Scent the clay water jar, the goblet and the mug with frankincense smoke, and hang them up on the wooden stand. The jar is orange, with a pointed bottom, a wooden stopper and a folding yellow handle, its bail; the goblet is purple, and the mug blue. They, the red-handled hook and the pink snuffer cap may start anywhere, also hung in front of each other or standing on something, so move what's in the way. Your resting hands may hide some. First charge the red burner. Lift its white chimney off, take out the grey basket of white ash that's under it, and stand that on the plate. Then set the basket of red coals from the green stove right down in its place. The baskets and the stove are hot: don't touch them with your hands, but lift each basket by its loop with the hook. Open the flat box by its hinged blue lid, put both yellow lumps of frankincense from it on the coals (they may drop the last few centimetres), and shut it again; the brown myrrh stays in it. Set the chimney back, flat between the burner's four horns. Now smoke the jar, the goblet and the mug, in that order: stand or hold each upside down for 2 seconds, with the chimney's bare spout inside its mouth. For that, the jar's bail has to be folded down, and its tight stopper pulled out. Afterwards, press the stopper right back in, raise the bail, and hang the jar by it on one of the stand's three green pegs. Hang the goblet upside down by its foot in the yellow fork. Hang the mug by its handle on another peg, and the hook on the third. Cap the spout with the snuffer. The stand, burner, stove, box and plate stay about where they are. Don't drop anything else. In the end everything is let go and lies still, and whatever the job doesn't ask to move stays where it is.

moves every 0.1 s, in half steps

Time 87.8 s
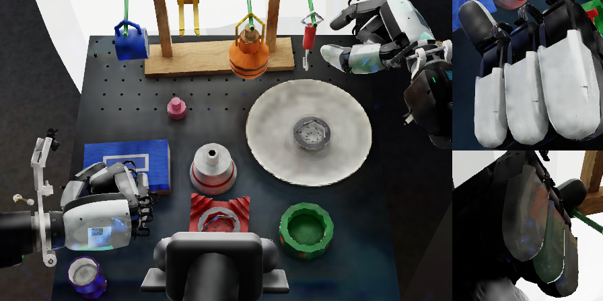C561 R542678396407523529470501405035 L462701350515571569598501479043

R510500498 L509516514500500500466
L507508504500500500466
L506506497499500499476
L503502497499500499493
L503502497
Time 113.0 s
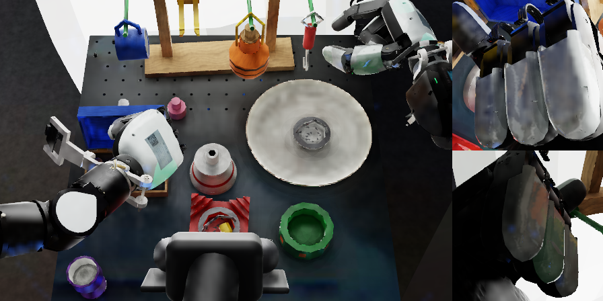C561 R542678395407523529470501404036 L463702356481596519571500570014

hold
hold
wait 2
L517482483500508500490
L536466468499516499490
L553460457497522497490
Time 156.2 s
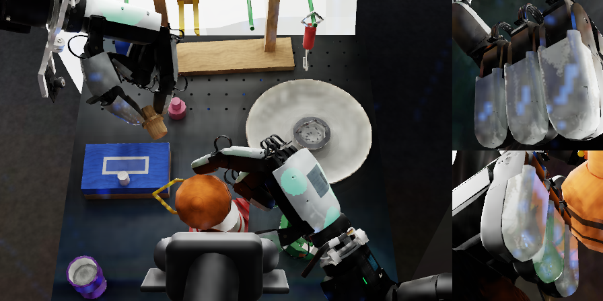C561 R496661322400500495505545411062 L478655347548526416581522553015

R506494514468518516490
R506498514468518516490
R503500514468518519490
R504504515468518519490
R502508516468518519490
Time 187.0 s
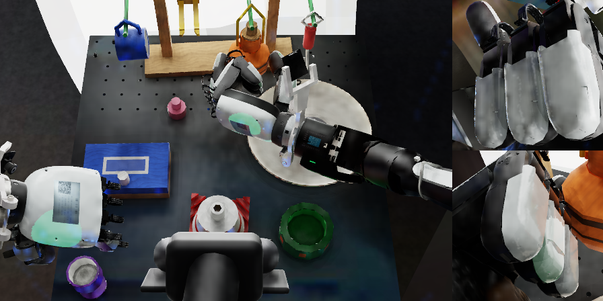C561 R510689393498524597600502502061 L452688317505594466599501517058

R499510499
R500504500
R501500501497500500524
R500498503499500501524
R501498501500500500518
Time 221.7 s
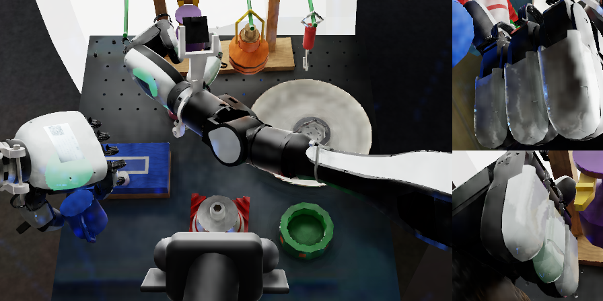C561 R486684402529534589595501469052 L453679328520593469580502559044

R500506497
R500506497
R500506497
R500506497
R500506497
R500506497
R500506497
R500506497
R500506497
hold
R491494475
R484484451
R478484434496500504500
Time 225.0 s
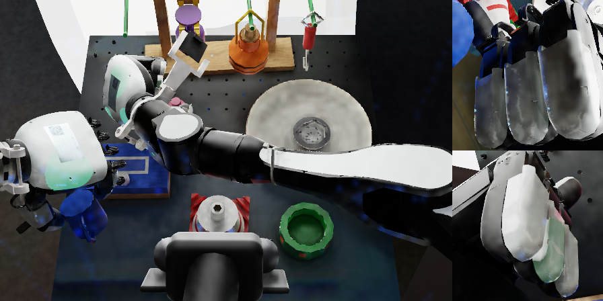C561 R478701383532587538576500435043 L453679328520593469580502559044

R494502497
R496502496
R497502497
R497502497
R497502497
R497502497
R497502497
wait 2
R501514504
R507526510
R513530513
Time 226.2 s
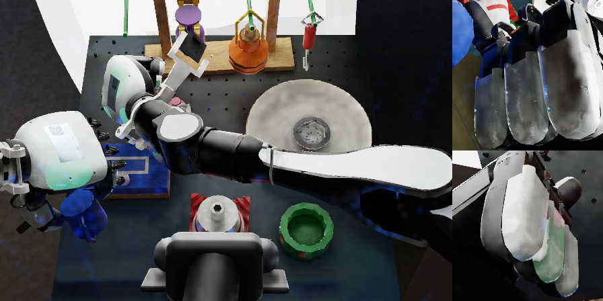C561 R478703384531587538577501436043 L453679328520593469580502559044

R514532511
R511526511
R509524511
R506516506
R504508501
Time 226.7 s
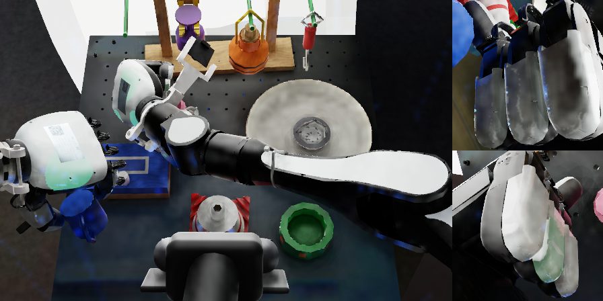C561 R480708386532587538577500436043 L453679328520593469580502559044

R500502500501500499465
R500502500501500499465
R500502500500500500476
R503502500500502500493
hold
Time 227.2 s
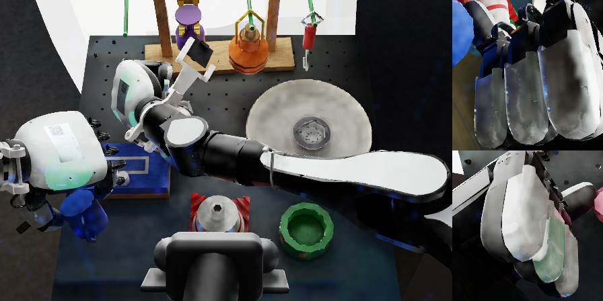C561 R479708386531587539577501436013 L453679328520593469580502559044

hold
hold
R501488499
R503472500
R503462503
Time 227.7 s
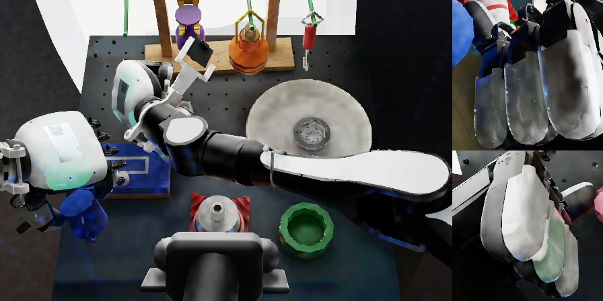C561 R480707386532587538576499435013 L453679328520593469580502559044

R500452506
R504466507
R507484504
R507496504
R506498503
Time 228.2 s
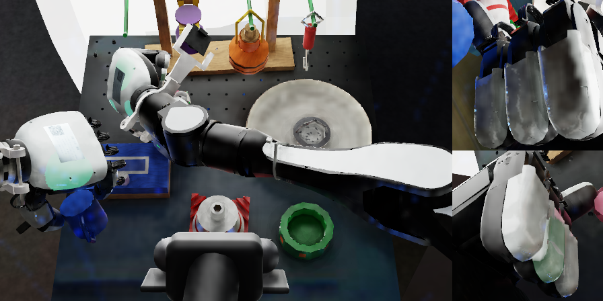C561 R479701386532587538576501435013 L453679328520593469580502559044

R506500503
R506500503
R506498503
R506500503
R506498503
R504498501
R506498503
R504498504
R504498504
R506498503
R504498501
R503498503
R504498504
R504498504
hold
R504498501
hold
R503500503
R503500503
hold
R528492485497490500490
R552486469494480503490
R576480468496480504490
R596476479500486503490
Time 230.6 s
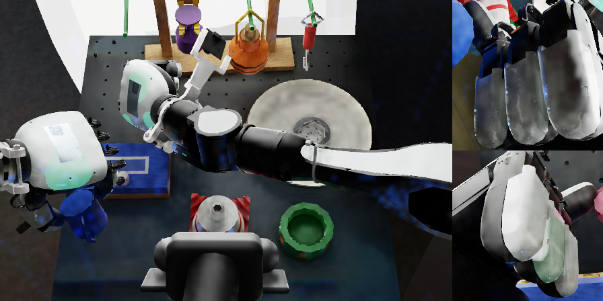C561 R485699380525588540584501446013 L453679328520593469580502559044

R599476481501488501490
R597476480503488500490 L516492501503506500490
R593474479504488499490 L531486505507512501490
R590474479506488497490 L540482508510516504490
R592474477507488498490 L554476505513522504490
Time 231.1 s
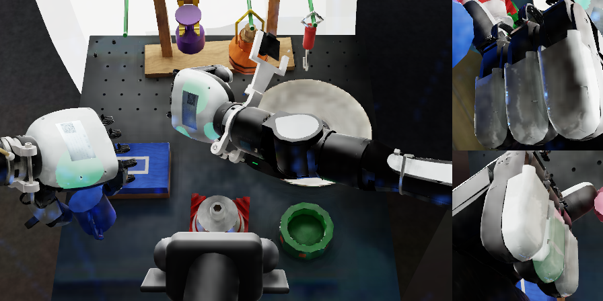C561 R503693374519587545590502457013 L458677329517594471584502554044

R590474476507488498490 L561472506516524504490
R592474477507488496490 L567470506516524504490
R590474473504490496490 L567474503516526504490
R590476470504490496490 L565476499516526504490
R589476469504488496490 L564478498514524503490
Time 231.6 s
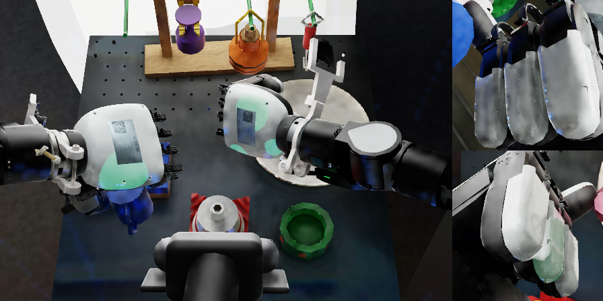C561 R519688367514585551595502469013 L471671329510598480592499538044

R587480465501488496490 L564482498514526503490
R586484460497488494490 L564486498513526504490
R580488461497488492490 L562490496513524504490
R574492463497488492490 L572494497516530504490
R566498464494492492490 L574500499516532504490
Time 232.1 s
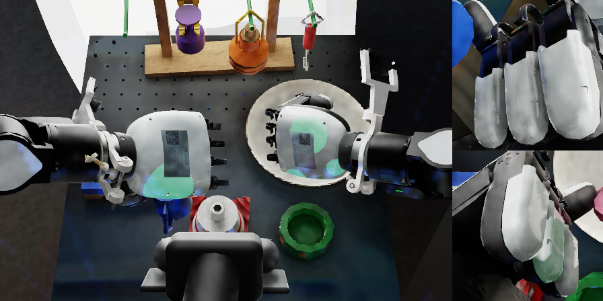C561 R534686358512586550598497481013 L485668330503600492598498517044

R549500475494496494491 L558502495510524504490
R528498488 L547508498507518504490
R511498497 L540510502509516503490
R504498499 L537512502506514503490
L531510499504512501490
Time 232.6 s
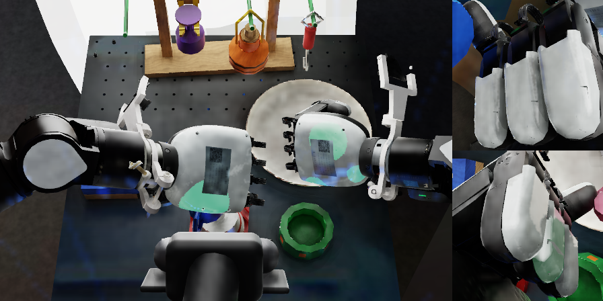C561 R539686355513586549598495482013 L495670330500600499600500503044

L520512500503508500490
L511516500
L504518501
L501516501
L501516501
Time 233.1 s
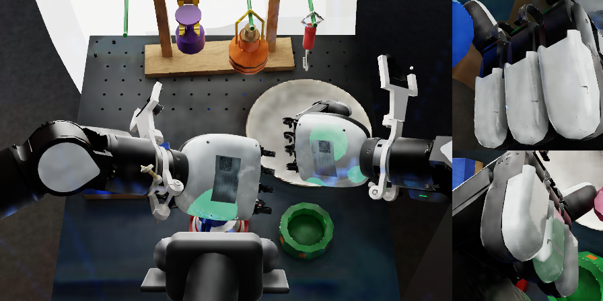C561 R539686355513586549598495482013 L497674329500600500600500500044

L503516500
L503510500
hold
hold
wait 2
L500508503501502501490
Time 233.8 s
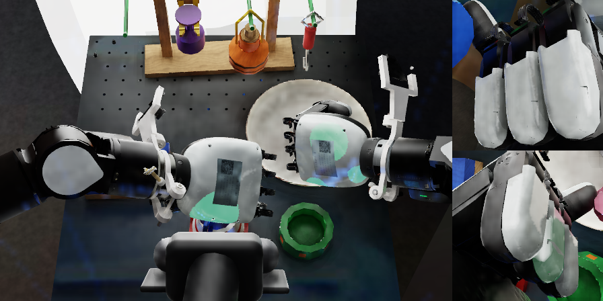C561 R539686355513586549598495482013 L498676329500600500600500500044

L500516503
L499514501
L500512500
L500512500
L500514500
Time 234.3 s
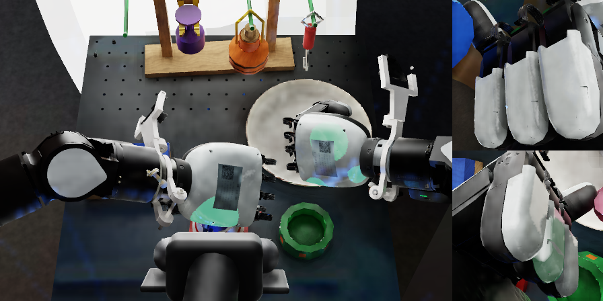C561 R539686355513586549598495482013 L498679330499600501600501499044

L500514500
L500514500
L500514500
L500508500
hold
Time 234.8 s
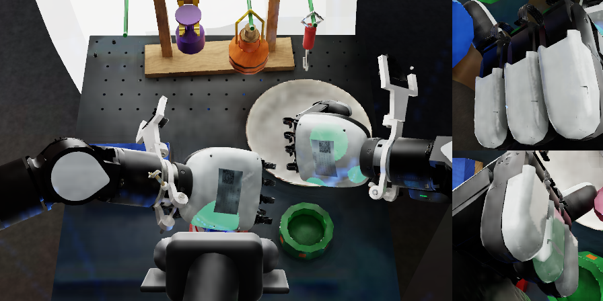C561 R539686355513586549598495482013 L498681330499600501600501499044

hold
hold
hold
hold
hold
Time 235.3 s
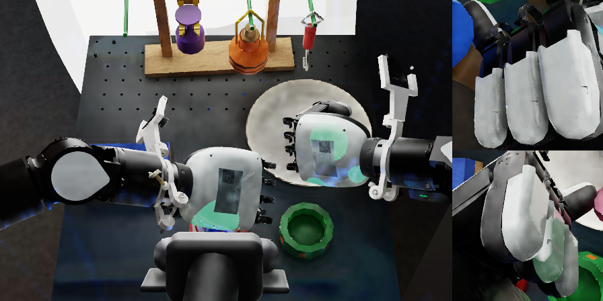C561 R539686355513586549598495482013 L498681330499600501600501499044

hold
hold
hold
hold
hold
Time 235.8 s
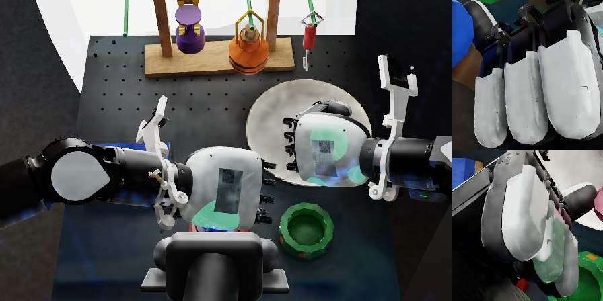C561 R539686355513586549598495482013 L498681330500600500600500499044

hold
hold
hold
hold
hold
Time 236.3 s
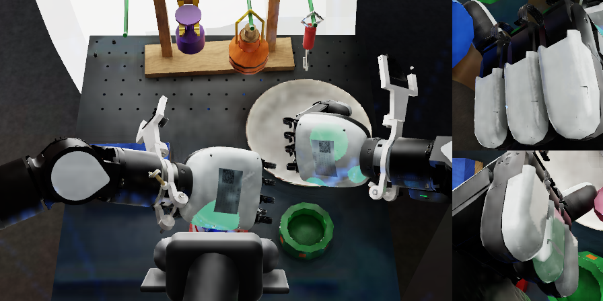C561 R539686355513586549598495482013 L498681330500600500600500499044

hold
hold
hold
hold
hold
